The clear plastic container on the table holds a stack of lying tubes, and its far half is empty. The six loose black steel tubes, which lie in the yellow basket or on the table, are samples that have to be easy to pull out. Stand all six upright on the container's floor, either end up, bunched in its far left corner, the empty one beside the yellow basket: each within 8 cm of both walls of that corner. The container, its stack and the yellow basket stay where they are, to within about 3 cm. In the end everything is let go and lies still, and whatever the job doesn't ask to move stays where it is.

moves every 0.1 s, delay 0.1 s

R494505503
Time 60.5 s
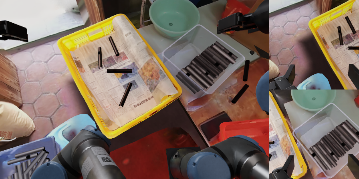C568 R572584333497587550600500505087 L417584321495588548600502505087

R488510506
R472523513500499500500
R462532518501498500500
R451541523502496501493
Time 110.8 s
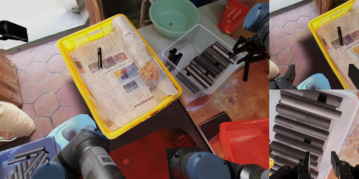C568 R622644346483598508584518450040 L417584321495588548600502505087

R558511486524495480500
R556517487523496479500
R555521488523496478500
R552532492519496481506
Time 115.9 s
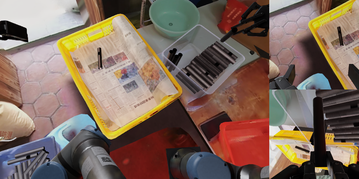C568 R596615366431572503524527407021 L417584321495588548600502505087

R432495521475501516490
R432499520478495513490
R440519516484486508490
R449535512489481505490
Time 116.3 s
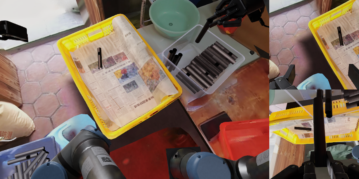C568 R572615373420556481525503403021 L417584321495588548600502505087

R468552505495479502490
R480555501498480501490
R491554497500484500490
R492550498500487500490
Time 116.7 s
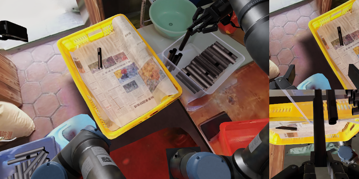C568 R563634374426554459549499413021 L417584321495588548600502505087

R495544498500493500490
R495540498500495500490
R496530498
R497524499
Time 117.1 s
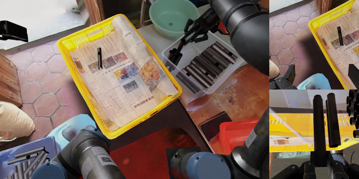C568 R561649373430554454555500417021 L417584321495588548600502505087

R498515499
R498510500
R499504500
R499502500
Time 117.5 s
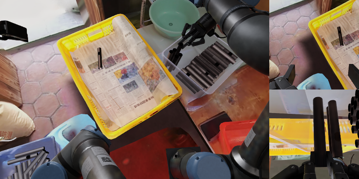C568 R561653373430554453555500417021 L417584321495588548600502505087

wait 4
R498503499
R495506498
R493508497
R492507497
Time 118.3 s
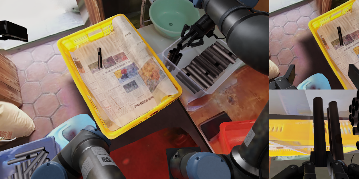C568 R559655372430554453555499417021 L417584321495588548600502505087

R495503498
R496502499
R497501499
R498502499
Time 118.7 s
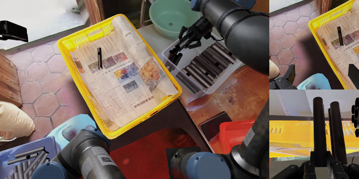C568 R557657372430554453555499417021 L417584321495588548600502505087

R499502500
hold
hold
hold
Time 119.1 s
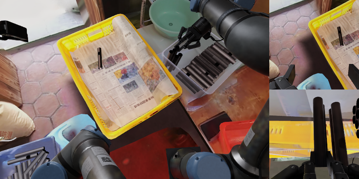C568 R557657372430554453555500417021 L417584321495588548600502505087

hold
R501500499500501500514
R501500499500501500506
R502500499500500500506
hold
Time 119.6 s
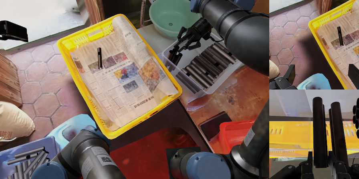C568 R557657371430554454555499416028 L417584321495588548600502505087

hold
hold
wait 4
R502492502
R505485503
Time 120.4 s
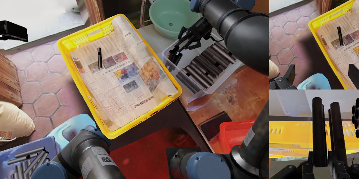C568 R558656371430554453555499416027 L417584321495588548600502505087

R503463504
R500447503502500500500
R474452498510499499500
R449472492518497499500
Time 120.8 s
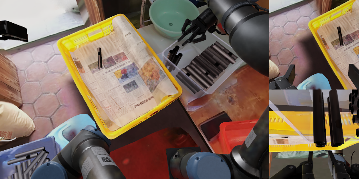C568 R557642373430555455555502416027 L417584321495588548600502505087

R432494487528494497500
R433505488534492496500
R435512488537490493506
R435512488537489492506
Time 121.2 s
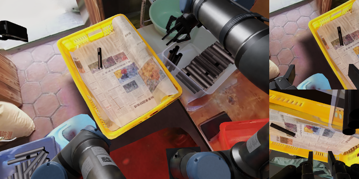C568 R532642368437573475563531429027 L417584321495588548600502505087

R435512488535488490509
R435512488535487488500
R435512488533486486505
R436512488533485484500
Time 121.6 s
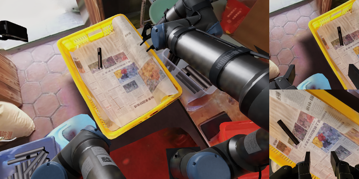C568 R509647365451587503579545459037 L417584321495588548600502505087

R436512488530484482505
R436513488530484480500
R436514488527484478506
R436516488527484477500
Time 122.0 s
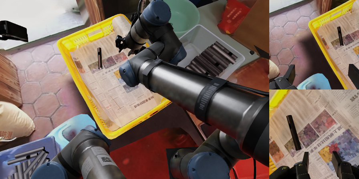C568 R485652361471591529594533492042 L417584321495588548600502505087

R437522490521486479500
R438528491517489481500
R451532495509494489500
R462532497505497494500
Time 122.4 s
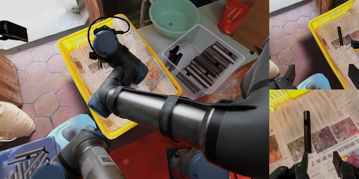C568 R463662358488587547599508511044 L417584321495588548600502505087

R480526500
R488518501
R497508501
R499503500
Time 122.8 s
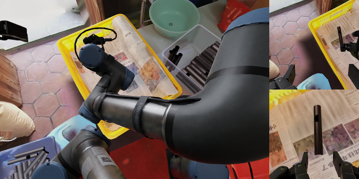C568 R458670358488587548599507512044 L417584321495588548600502505087

hold
hold
R499506502
R499513504
R498523507
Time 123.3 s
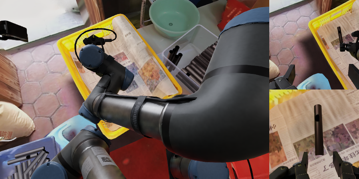C568 R458672359488587548599507512044 L417584321495588548600502505087

R498526508
R498527509
R498524508
R498519507
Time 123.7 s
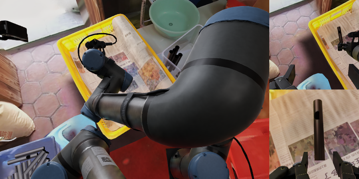C568 R457681362488587548599507512044 L417584321495588548600502505087

R498516505
R499510504
R499506502
R500502501500500500460
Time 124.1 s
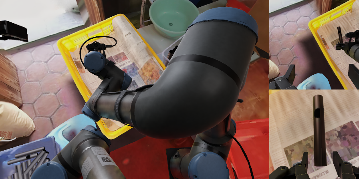C568 R457685363488587548599507512044 L417584321495588548600502505087

R500501500500500500460
R500500500500500500460
R500500500500500500475
R500500500500500500478
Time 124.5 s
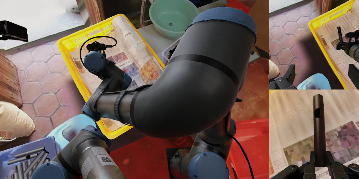C568 R457686363488587548599507512021 L417584321495588548600502505087

R500500500500500500479
R500492500500500500479
R500484500
R501461501499501502490
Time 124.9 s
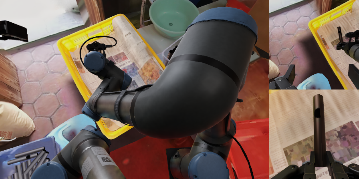C568 R457684363489587547599506512021 L417584321495588548600502505087

R503446501499502504490
R506430501497505509490
R508428500496508512490
R514426501492513519490
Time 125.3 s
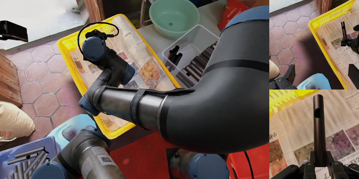C568 R459662363483588545599516506021 L417584321495588548600502505087

R517429501490516522490
R526432503487518525490
R530434503486518525490
R541440504484518524490
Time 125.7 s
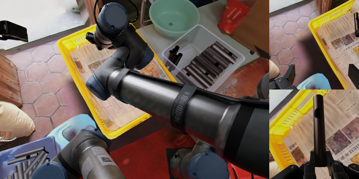C568 R467637364466586537588543481021 L417584321495588548600502505087

R546445503483517523490
R554454504481517522490
R558460504480517523490
R564470505479516522490
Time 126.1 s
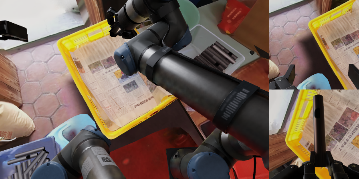C568 R486619365449581527566558452021 L417584321495588548600502505087

R566475505478516521490
R569483505477515519490
R569486505476515518490
R570492505474513517490
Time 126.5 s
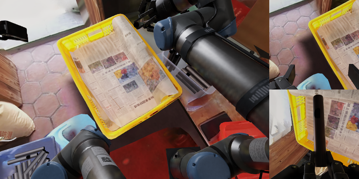C568 R511612367433572516539553425021 L417584321495588548600502505087

R570493506473513517490
R570494506472512516490
R570494506472511515490
R570494505473506512490
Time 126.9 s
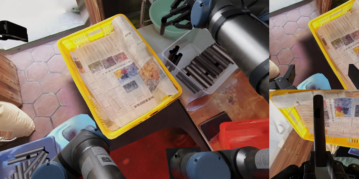C568 R537610369421561504517528405021 L417584321495588548600502505087

R571494505475502511490
R566505503481491507490
R560516502485483505490
R540534498492475501490
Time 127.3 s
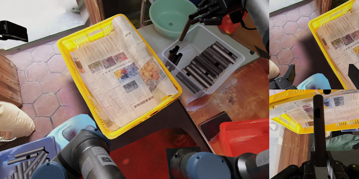C568 R562611370416550482523503403021 L417584321495588548600502505087

R526543496495473500490
R508550494499472500490
R501550494499473501490
R495549494500478500490
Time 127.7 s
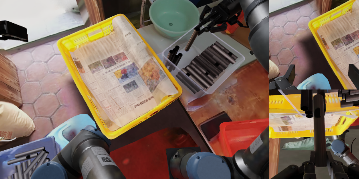C568 R568628368427549452554500416021 L417584321495588548600502505087

R495547494500482500490
R495542495500488500490
R495539496500492500490
R496530497
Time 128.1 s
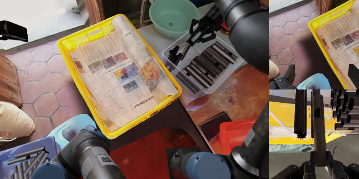C568 R567644366437549440569500427021 L417584321495588548600502505087

R496523497
R498514498
R498509499
R499504500
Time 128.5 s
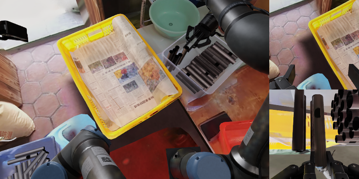C568 R566650366437549440569500428021 L417584321495588548600502505087

R499502500
hold
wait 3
R497504500
R496507499
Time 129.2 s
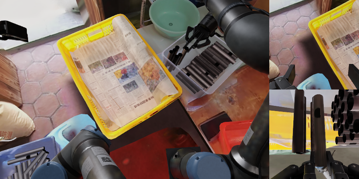C568 R566651366437549440569500428021 L417584321495588548600502505087

R496508499
R497508499499500501490
R496509499
R496509499
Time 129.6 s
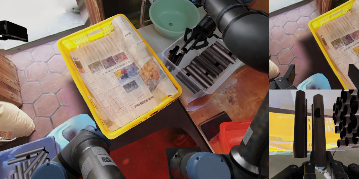C568 R564654365437548439569500428021 L417584321495588548600502505087

R496508499
R497507499
R498506499
R499504499
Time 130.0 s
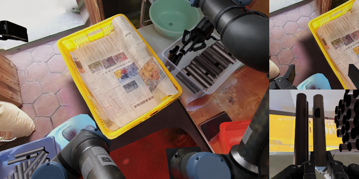C568 R563656365437548439569500428021 L417584321495588548600502505087

R500502500
hold
hold
hold
R501501499500500500514
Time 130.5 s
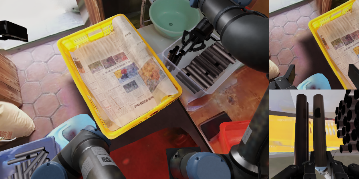C568 R563657365437548439569500428021 L417584321495588548600502505087

R501501499500500500506
R501501499500500500506
hold
hold
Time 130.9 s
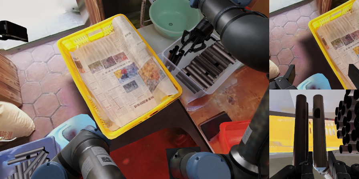C568 R563657365437548439569500428027 L417584321495588548600502505087

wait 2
R501492500
R502485502
R503464502
R503450503
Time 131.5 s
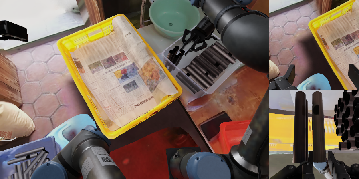C568 R564652365437548439569499428027 L417584321495588548600502505087

R508439495
R512439488
R517449481
R517460481
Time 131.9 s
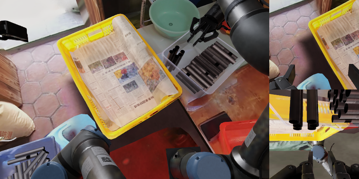C568 R568631362437548439569500428027 L417584321495588548600502505087

R514476485
R509483490
R504492496
R502496498
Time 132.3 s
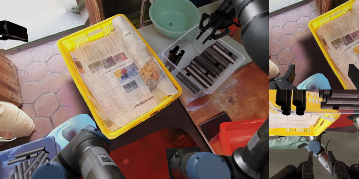C568 R572624358437548439569500428027 L417584321495588548600502505087

hold
hold
hold
hold
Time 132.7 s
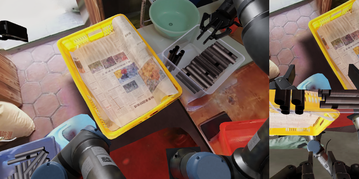C568 R572624358437548439569500428027 L417584321495588548600502505087

hold
hold
hold
hold
